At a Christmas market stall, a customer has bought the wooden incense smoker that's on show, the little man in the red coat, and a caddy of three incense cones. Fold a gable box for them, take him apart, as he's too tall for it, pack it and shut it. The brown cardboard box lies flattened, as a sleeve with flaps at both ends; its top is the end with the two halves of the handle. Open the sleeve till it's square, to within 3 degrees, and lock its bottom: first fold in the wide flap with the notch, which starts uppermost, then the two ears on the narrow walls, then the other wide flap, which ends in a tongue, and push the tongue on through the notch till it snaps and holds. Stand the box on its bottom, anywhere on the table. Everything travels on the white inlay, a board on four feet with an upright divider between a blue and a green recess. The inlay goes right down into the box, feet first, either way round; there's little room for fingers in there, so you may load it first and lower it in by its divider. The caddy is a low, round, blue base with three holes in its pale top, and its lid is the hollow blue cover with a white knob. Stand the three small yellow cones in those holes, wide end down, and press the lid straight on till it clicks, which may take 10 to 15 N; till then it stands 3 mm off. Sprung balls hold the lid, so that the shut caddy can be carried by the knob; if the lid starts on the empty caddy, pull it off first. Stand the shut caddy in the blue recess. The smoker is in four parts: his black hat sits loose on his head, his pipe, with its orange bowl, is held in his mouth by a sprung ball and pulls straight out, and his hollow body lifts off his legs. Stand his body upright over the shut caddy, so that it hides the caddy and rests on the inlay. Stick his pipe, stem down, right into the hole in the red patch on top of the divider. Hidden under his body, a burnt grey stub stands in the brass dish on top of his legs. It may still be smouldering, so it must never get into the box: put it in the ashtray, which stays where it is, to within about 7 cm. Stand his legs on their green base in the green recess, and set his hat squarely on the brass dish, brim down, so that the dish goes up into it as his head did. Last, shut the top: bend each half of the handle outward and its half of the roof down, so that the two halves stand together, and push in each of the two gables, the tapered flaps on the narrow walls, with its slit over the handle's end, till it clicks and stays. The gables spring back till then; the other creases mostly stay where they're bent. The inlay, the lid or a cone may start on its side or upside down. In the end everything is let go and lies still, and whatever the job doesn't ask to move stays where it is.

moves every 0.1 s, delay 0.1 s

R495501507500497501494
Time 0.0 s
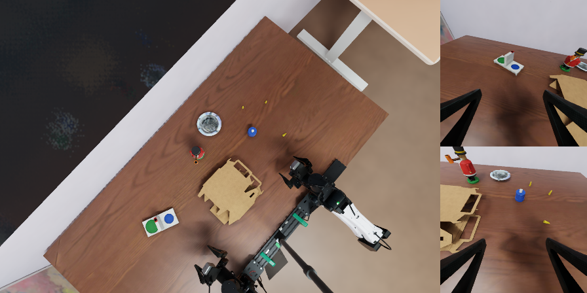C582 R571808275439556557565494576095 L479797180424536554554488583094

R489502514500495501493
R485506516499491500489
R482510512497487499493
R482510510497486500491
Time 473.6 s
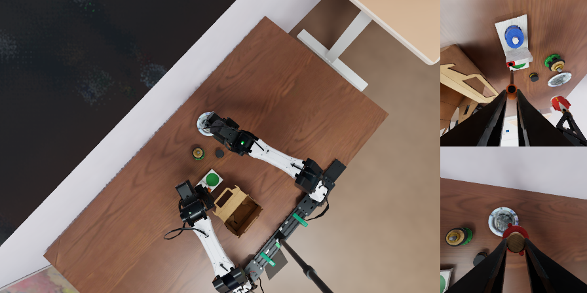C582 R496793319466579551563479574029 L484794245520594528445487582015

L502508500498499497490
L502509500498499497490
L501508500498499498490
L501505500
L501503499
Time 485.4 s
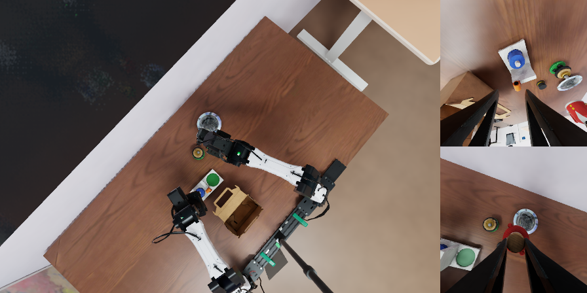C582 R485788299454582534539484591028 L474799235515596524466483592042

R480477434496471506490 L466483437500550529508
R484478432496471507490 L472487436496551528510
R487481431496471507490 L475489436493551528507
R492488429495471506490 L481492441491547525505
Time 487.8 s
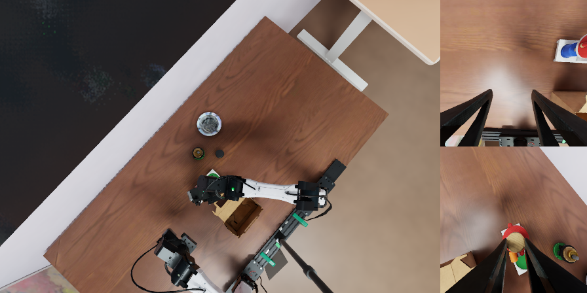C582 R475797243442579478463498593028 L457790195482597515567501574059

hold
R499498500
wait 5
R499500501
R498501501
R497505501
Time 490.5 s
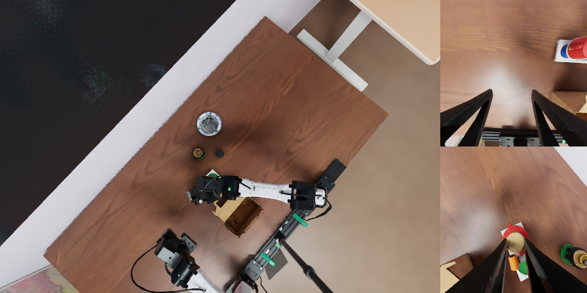C582 R475803242445580477462500593028 L457790195481597515567501574059

hold
R499498500
R499498500
R499498500
R499498500
R499498500
R499498500
R499498500
R499498501
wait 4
R500502500
R500505500500500499490
R500507500
R500510500500500498490
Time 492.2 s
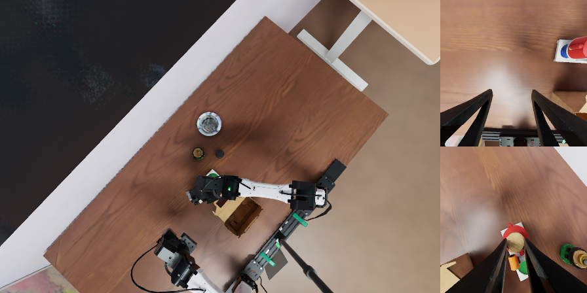C582 R475803242445580477462500593028 L457790195481597515567501574059

R500511500500500497490
R500511500
R500511501500500498490
R500511501
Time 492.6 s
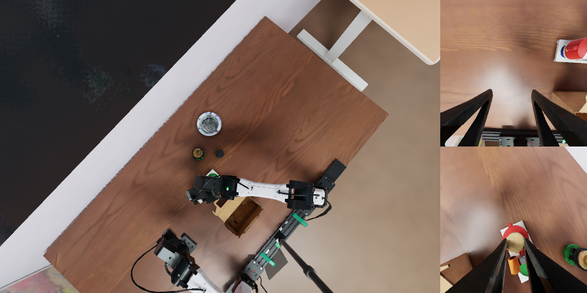C582 R475807242447582477462502593028 L457790195481597515567501574059

R500508500
R500508500500500499490
R500509500
R500511501500500498490
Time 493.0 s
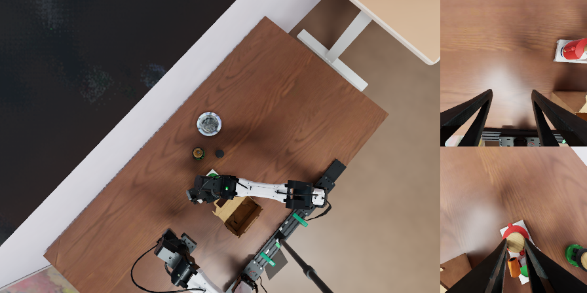C582 R475808242448582477462502593028 L457790195481597515567501574059

R500511501
R500509500
R500507500
R500506500
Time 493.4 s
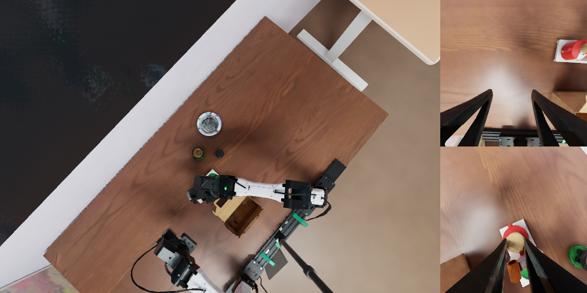C582 R475811242449583477462503593028 L457790195481597515567501574059

R501506500
R501505501
R501505501
R501505500
R501505500
R502505500
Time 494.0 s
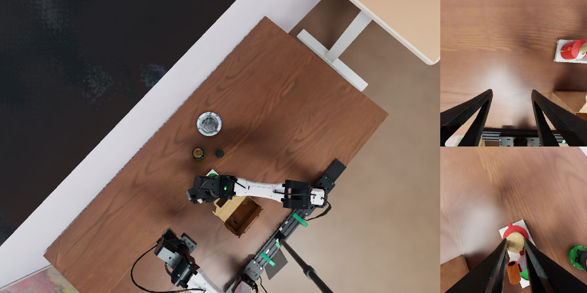C582 R474811243449583477462503593028 L457790195481597515567501574059

R503505500
R503505500
R503505500
R503505500
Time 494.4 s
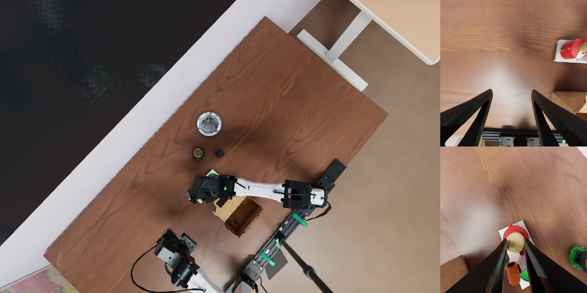C582 R474811243449583477462502593028 L457790195481597515567501574059

R502504500
R501502500
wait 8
R501500500
R502500501
R502499501500500500518
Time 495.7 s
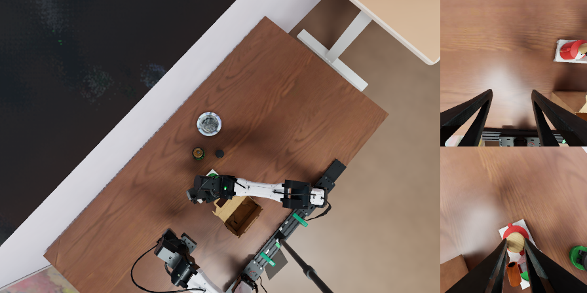C582 R474812242449583477462503592028 L457790195481597515567501574059

R502500501500500500518
R501498500500500500512
R498493500
R497492500
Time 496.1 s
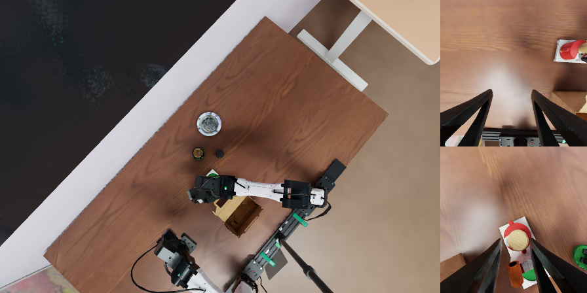C582 R476813242451584477462503592045 L457790195481597515567501574059

R497493500
R497486500500500503500
R497478500500500505500
R497468500501500507500
R497458500501500509500
R497457504501502508500
R498462508501504507500
R498468520500510504500
R498470532500516503500
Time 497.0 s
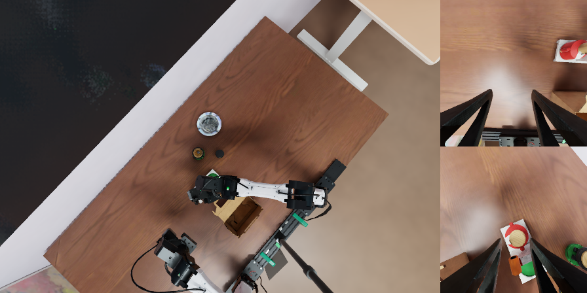C582 R476808243448582477462502593045 L457790195481597515567501574059

R497468545500522503500
R495464552501524504500
R495464541501520505500
R495466541501520505500
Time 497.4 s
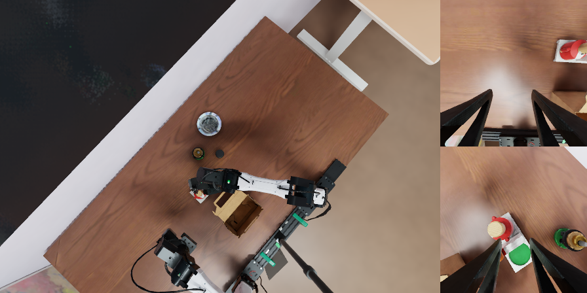C582 R477808254448584486479503598045 L457790195481597515567501574059

R496469543501521504500
R495470539501519504500
R495476544501521504496
R497483545501522503500
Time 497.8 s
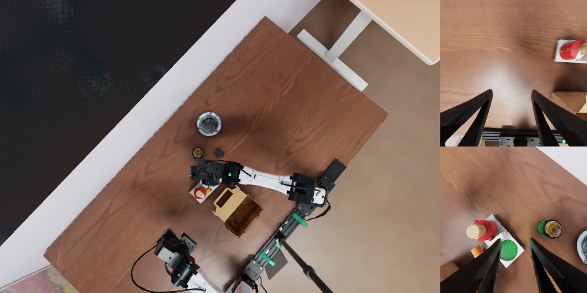C582 R477804265446584496496503600044 L457790195481597515567501574059

R498488540501519502500
R498496538501518501500
R498503533500517500500
R498506530500516499500
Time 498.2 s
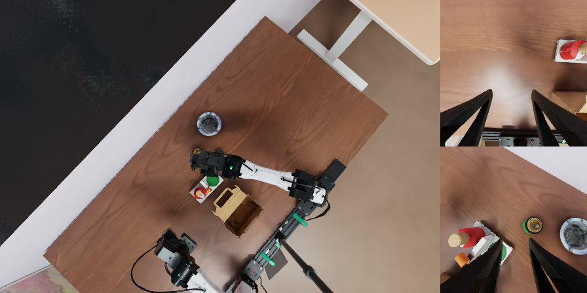C582 R477803275446584505512502599042 L457790195481597515567501574059

R497503528500514500500
R496498525501512501500
R496495519501510502500
R496495517501509502500
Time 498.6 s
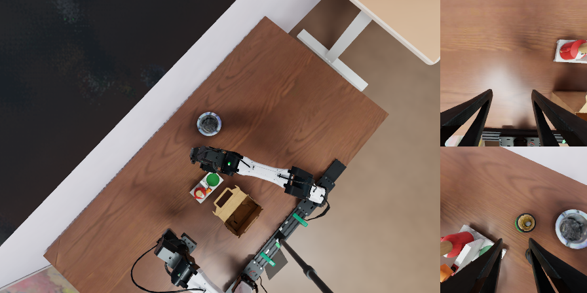C582 R477807281449585510523502597042 L457790195481597515567501574059

R496496516501508502500
R496497517501508502500
R496497518501508502500
R495497518501508502500
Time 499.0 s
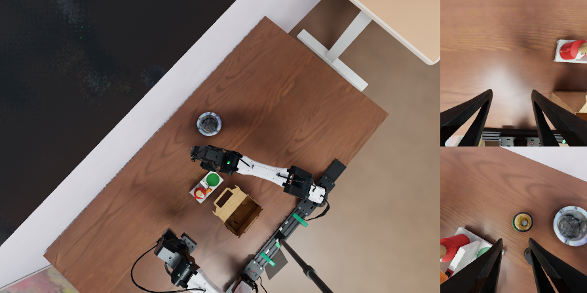C582 R478808283450586512527502596042 L457790195481597515567501574059

R494496517502507502500
R494494515502506503500
R495492513502505503500
R495491511501505503500
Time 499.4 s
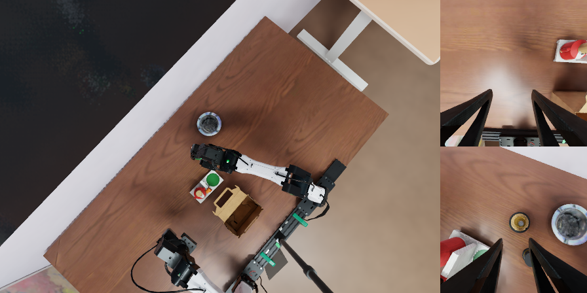C582 R478810285451586514530502595042 L457790195481597515567501574059

R496492510501504503500
R496492510501504503500
R496492510501504502500
R497493509501503502500
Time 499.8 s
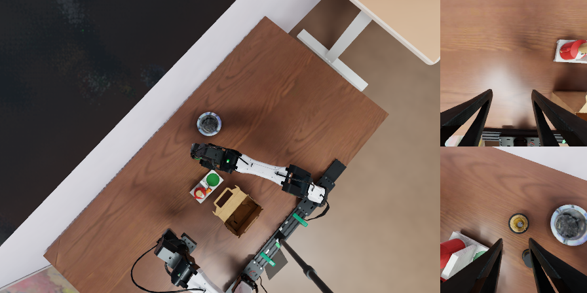C582 R477809286450585515531502595042 L457790195481597515567501574059

R497495505
hold
hold
hold
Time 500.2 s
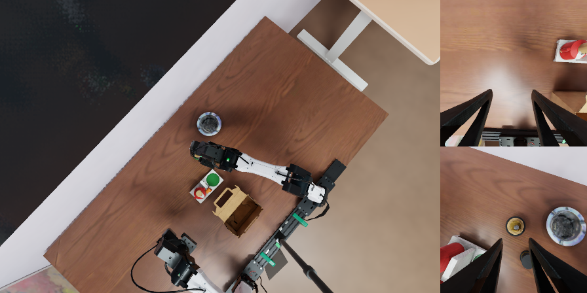C582 R477807287449585516533502594042 L457790195481597515567501574059

hold
hold
R499504501
R499508502
R497515503
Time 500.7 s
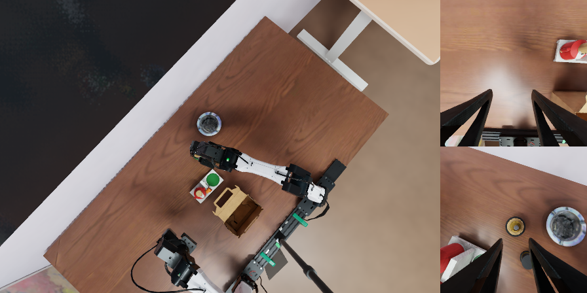C582 R476808288449585516533502594042 L457790195481597515567501574059

R496519505
R498522505
R499521504500500498487
R498517502500500499487
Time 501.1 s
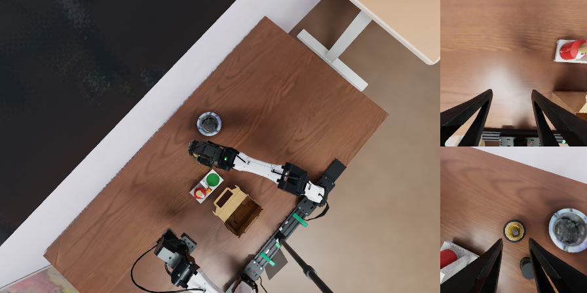C582 R474813289449584517534502594038 L457790195481597515567501574059

R498513501500499499494
R498511501
R497510502
R495508502
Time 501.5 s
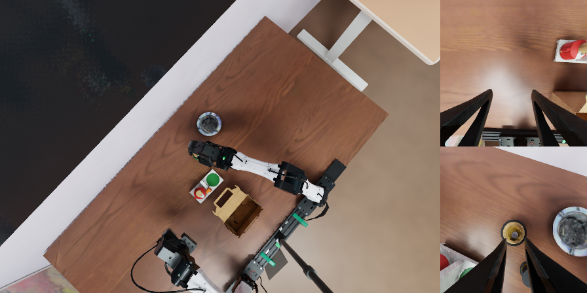C582 R474817290450585517534502594029 L457790195481597515567501574060

R495506502
R496503502501499501493
R498500501501499501493
R498499501
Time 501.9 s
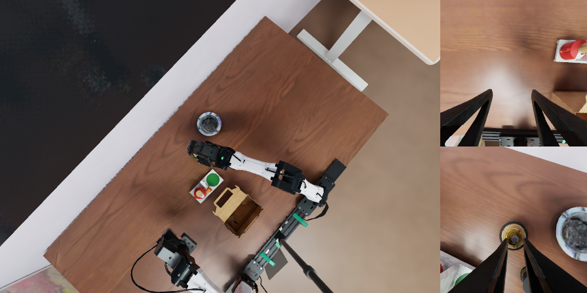C582 R473820290450585517534502594024 L457790195481597515567501574060

hold
hold
hold
R500499500500499500485
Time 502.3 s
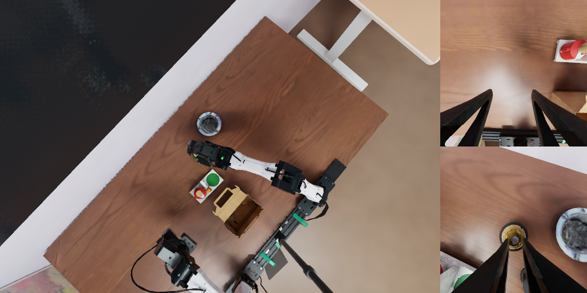C582 R472819290450585517534502594023 L457790195481597515567501574060

R500500500500499500485
R500500500500500500494
hold
hold
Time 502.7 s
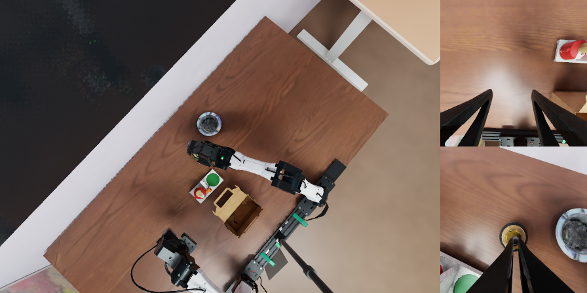C582 R472819290449585517534501594009 L457790195481597515567501574060

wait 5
R500495500
R500492500500500501500
R500486500501500502500
R501481500
R501476500501500503500
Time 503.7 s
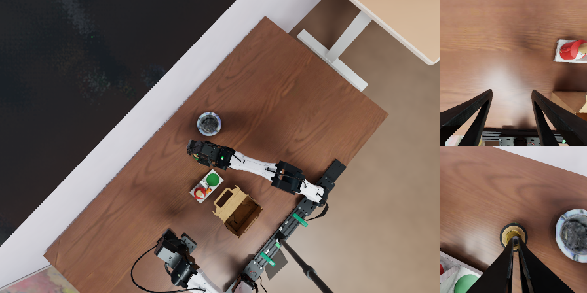C582 R472819290449585517534501594009 L457790195481597515567501574060

R500470500502500505500
R501469506502501505500
R504468512502502505500
R508466525502505504500
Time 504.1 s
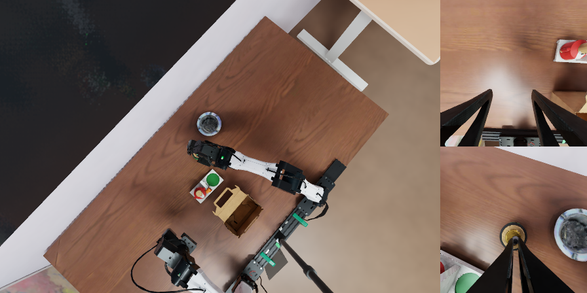C582 R473818291450585517534501594009 L457790195481597515567501574060

R511464535502507504500
R509463535502507505500
R510470536502507504500
R511477535501507503500
